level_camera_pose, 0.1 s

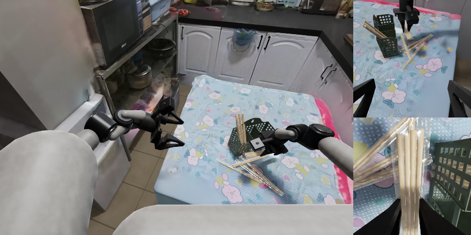R 360 631 412, -20 98 7, -29 -12 95, 20. L 14 447 369, 89 45 1, 1 1 -100, 89. Base. Camera 730, 0 71 70, 100 0 0
R590658353480598507471488595020 L504612342589545501501501400089 B500500500

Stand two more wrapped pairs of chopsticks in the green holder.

R589652356471595510482484597014
